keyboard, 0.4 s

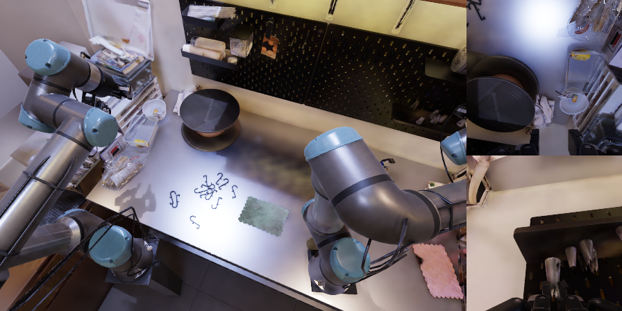R 772 628 575, 39 67 63, -85 0 53, 10. L -360 592 637, 12 84 53, -99 4 16, 33. Camera 1038, 0 83 56, 100 0 0

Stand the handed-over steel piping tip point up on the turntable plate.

R> f1 w1 x10 L> d114 r11 w46 i6 e11 l4 x1
